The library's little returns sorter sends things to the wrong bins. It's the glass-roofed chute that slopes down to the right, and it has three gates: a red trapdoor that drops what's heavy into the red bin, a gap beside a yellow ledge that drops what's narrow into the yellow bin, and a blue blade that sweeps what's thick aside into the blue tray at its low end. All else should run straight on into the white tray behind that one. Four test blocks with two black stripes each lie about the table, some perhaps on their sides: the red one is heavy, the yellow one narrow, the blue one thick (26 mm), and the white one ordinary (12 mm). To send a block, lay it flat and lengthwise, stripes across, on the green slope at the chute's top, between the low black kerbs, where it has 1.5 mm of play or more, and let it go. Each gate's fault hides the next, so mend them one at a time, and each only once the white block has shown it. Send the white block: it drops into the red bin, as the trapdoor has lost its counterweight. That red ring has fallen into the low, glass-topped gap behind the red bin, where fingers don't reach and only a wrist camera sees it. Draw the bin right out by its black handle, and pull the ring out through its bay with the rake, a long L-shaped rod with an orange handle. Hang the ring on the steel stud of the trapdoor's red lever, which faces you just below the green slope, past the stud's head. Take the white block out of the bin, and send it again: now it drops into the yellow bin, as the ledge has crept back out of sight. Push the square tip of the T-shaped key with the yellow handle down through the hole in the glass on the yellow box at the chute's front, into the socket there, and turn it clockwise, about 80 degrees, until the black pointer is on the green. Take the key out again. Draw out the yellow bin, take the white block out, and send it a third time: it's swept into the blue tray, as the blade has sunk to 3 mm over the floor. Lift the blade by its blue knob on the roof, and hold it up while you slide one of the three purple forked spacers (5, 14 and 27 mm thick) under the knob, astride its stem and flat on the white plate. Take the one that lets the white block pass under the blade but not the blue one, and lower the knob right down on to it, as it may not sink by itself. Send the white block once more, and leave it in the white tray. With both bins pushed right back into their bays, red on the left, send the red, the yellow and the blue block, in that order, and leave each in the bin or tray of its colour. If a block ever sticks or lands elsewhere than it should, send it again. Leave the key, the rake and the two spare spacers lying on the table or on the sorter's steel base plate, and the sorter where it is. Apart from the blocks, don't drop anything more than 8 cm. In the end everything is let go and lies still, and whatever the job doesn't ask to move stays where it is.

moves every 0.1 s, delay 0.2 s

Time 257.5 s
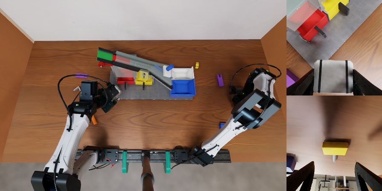C571 R643719300512587452597499524058 L465687313535582546567512427051

L485429535508475509490
L484432536508475509490
L483439541509473510490
L483445544510472511490
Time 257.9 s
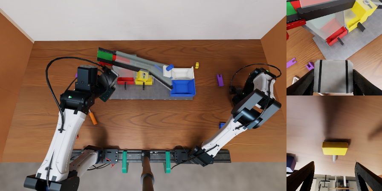C571 R643719300512587452597499524058 L464666320521581555577521440051

L483464547509472511490
L482480549509473510490
L483490539507477508490
L484499536506480508490
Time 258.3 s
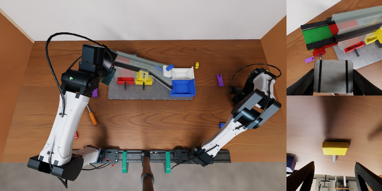C571 R643719300512587452597499524058 L462650334497578563587533463051

L487502536508482507490
L489505536508484506490
L490504529506486506490
L491501524506488505490
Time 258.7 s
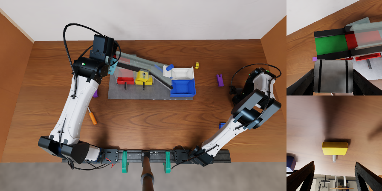C571 R643719300512587452597499524058 L460653346481575563589540479051

L493498522507490504490
L493497520507492503490
L494498518506493503490
L495497516506494503490
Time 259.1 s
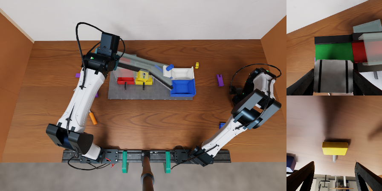C571 R643719300512587452597499524058 L458658352472573562589544488051

L495497515505494503490
L495497514505495503490
L496497514505495503490
L496497514505495503490
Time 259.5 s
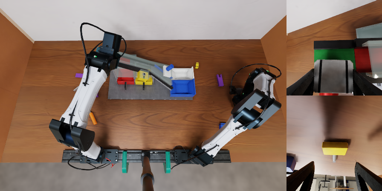C571 R643719300512587452597499524058 L458660355469572562589545492051

L496496512504495502490
L496494510504496502490
L496491509505497502490
L496490508505497502490
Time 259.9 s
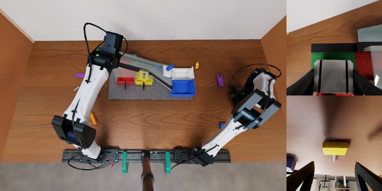C571 R643719300512587452597499524058 L458662357467571561588546494052

L496490507504497502490
L497491507504497502490
L497493506503498501490
L498497503
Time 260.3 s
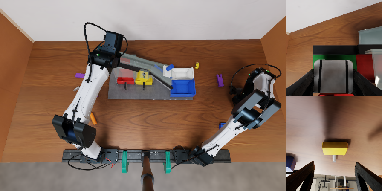C571 R643719300512587452597499524058 L457661357465570562588547496052

L499499502
L499499502
hold
hold
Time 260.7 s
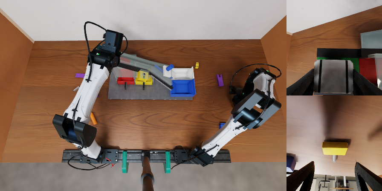C571 R643719300512587452597499524058 L457660358464569563588548498052

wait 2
L498503500
L497506501499499500490
L495510500
L495511499497499500490
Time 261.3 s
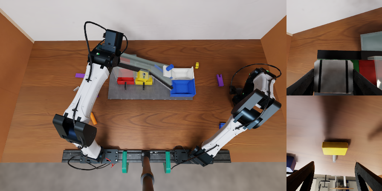C571 R643719300512587452597499524058 L457659359464568564588548499051

L495513498497500500490
L494515498496500500490
L492518497496499501490
L492517496495500501490
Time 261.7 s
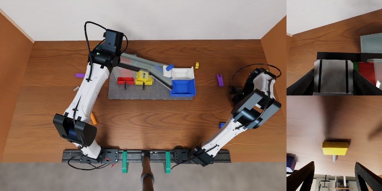C571 R643719300512587452597499524058 L457659360464567565588547499051

L494516495495500501490
L494514496496500501490
L495513496496500501490
L495513495495500501490
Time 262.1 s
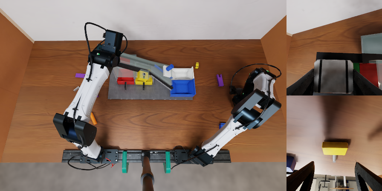C571 R643719300512587452597499524058 L457660360464567564588547500051

L495512495496500501490
L496511496496500500490
L497507497
L499502498
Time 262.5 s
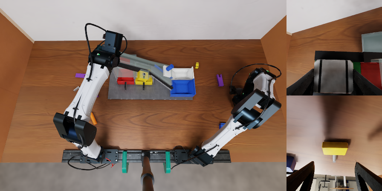C571 R643719300512587452597499524058 L456662360463568563588548499051

L501502498
L502501499
hold
hold
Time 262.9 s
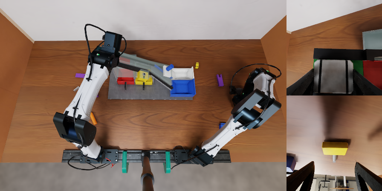C571 R643719300512587452597499524058 L455664359463569562588548499051

hold
L501499500500501500514
L501499500500501500508
L501499500500500500506
hold
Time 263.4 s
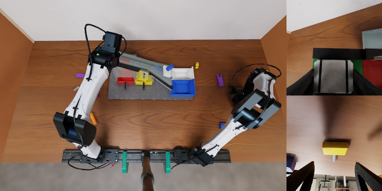C571 R643719300512587452597499524058 L455664359464570562588548498057

hold
L500498501
L500498501
L502493500
L505487499
L508481498
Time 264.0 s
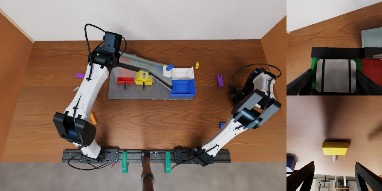C571 R643719300512587452597499524058 L455664359464571561588547497059

L510478499503499500500
L510484500503499500500
L507491502503499500500
L504497503
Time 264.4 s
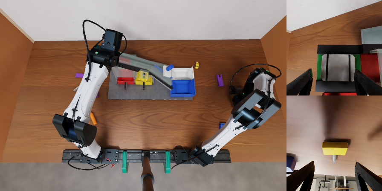C571 R643719300512587452597499524058 L456659357464571560588548496059

L503499502
L503499502
L503498502
L503499502
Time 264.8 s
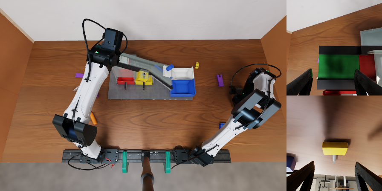C571 R643719300512587452597499524058 L457658357464571561588547497059

L502499502
L501498501
L500498501
hold
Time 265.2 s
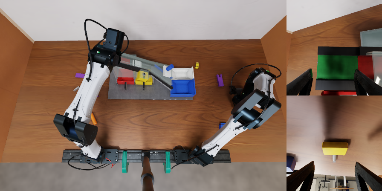C571 R643719300512587452597499524058 L458658357463570561588548498059

hold
hold
hold
hold
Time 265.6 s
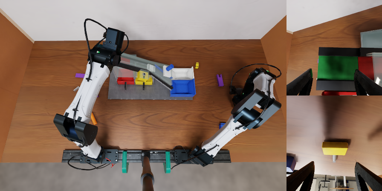C571 R643719300512587452597499524058 L458658358463570562588548498059

hold
hold
hold
hold
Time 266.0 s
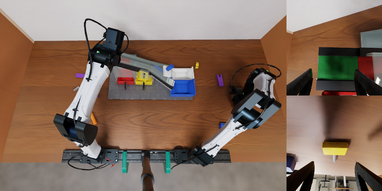C571 R643719300512587452597499524058 L458658358463570562588548498059

hold
hold
hold
R497500506506501501500 L512491498499506498500
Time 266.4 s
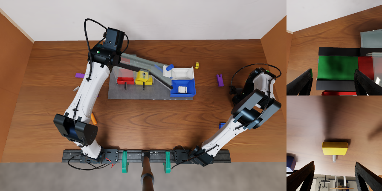C571 R643719300512587452597499524058 L458658358463570562588548498059

R495499512513502502500 L523483496497512495500
R491498516518502504500 L536479494496518493500
R488493518522502505500 L543481495495522491500
R490491515518502505500 L536491496495518493500
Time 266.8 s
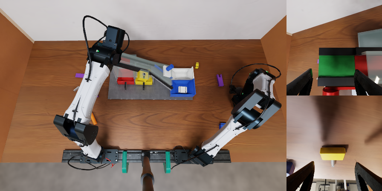C571 R643720303513590458597497523058 L461654357467571563588546494059

R488492515518502506500 L539498498494520493500
R489496517521502506500 L543502498493522492500
R490496511516502505500 L535503498495518493500
R490493512517502506500 L538507498495519493495
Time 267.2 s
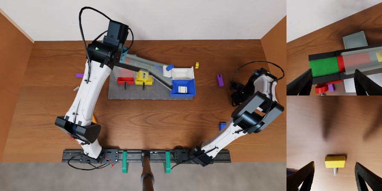C571 R640719309511597476598494520058 L471648356484574565589540477059

R491494515520502505500 L542511499495521493495
R492494512517502505500 L537510500496519493500
R490493511517502506505 L539515501496520493500
R491493514519502505505 L541518501497521492500
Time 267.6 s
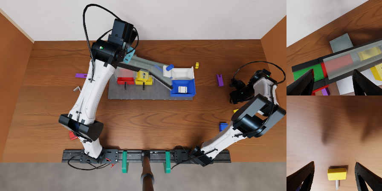C571 R638719314508600494598493518058 L482649356498577564586534461055

R491494512517502505500 L538520500496519494500
R490493512517502506500 L539530497494520495500
R490493514519503506500 L540534498494521494500
R491493513518503506500 L537534497494520495500
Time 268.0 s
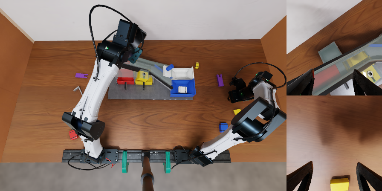C571 R636719318506599509598493516062 L491651358513576564581529449055

R490492513518504506500 L538537496494521495500
R490492514520504506500 L541537496495522494500
R490492512518503507500 L537536494495521494500
R489492512518503508500 L538537492495522494495
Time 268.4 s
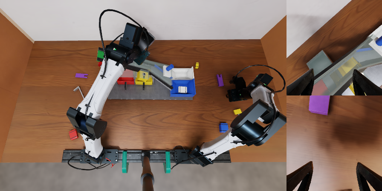C571 R634719324505596529599491513062 L503658360529575560572524435055

R489492515520503507500 L540537491495523494495
R489492512518503507500 L536533490495521495500
R488491512518503508500 L538534488495522494500
R489491514520503507500 L539532487497523493500
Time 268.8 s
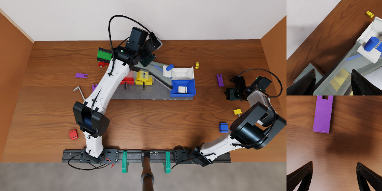C571 R632718329503588547599491509062 L514666361543573553560521423051

R490491511517503507500 L533528486497520494500
R488492509516502508500 L530528483496520494500
R490492510516502507500 L528524484497519494500
R490492509515501507500 L526522484497518494500
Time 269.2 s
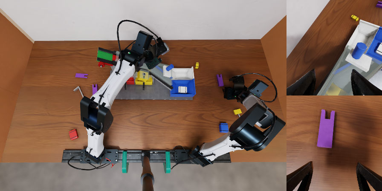C571 R630718334503578562600492506062 L524673360556570545547518414051

R490493506511501508500 L522521484496516495500
R490494505510501507500 L519519484496515496500
R492495505509501506500 L517516485497513496500
R492497503507500506500 L515513486498512496500
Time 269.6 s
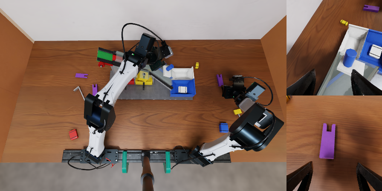C571 R629716338502568573600494503062 L531676358564567537536516408051

R492498503506500505500 L514511486498511496500
R492499503506500505500 L513513486497510496500
R493501502506500505500 L512515487496510497500
R492502501505500505500 L511517487496509497500
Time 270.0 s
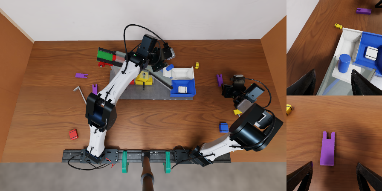C571 R629714340503562578600495501062 L535677357569564533529517406051

R492505500503499505500 L508514488496508498500
R492506498501499505500 L506510489497507498500
R493506499500499505500 L504510490497506499500
R493507498500499504500 L504510491497505499500
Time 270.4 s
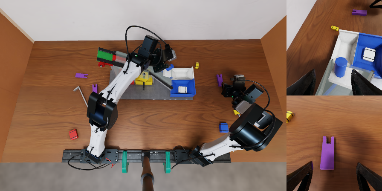C571 R629713341503558582600495499062 L537678356572563530526516405051

R494506498500499504500 L503510491496505499500
R494506499499499503500 L503510491496504499500
R496505499 L503509492497504499500
R498505499 L501508494497502500500
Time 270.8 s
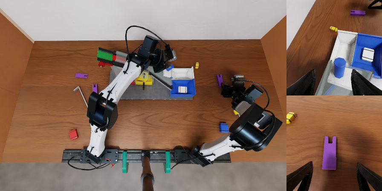C571 R628713340502557582600497499062 L537679356572563528524516404051

R498504499 L501505496
R498503499 L500502498
R499502500
hold
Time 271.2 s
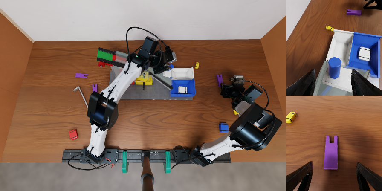C571 R627714340501557582600499500062 L538680354573563525521513403051

hold
hold
hold
hold
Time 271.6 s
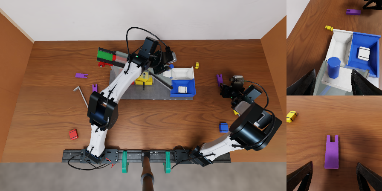C571 R627715340500558582600499500062 L538681354573563524521513403051

R499507504 L503508502
R498514508501499500500 L505514503501500500500
R499513508 L505514504
R500512507 L506515504
R502506508 L506512506
R503506509 L507511506
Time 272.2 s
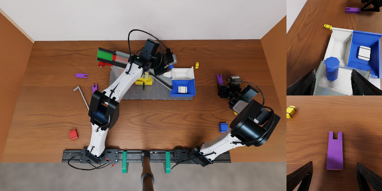C571 R625719341499559581600500501062 L539684354574563524520513403051

R504505508 L506510505
R505501507 L504507505
R506499508502501498500 L504505505
R507499509502501497500 L504505506
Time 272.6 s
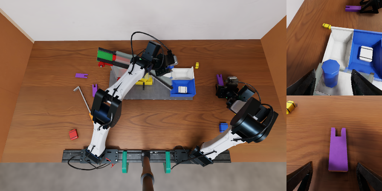C571 R624724343497559581600502502063 L541688354574563523519513403051

R507500509502501497500 L505506507
R508498510502501497500 L505505507
R509496509502502497500 L504502507
R509495508502502497500 L502496508503498499500
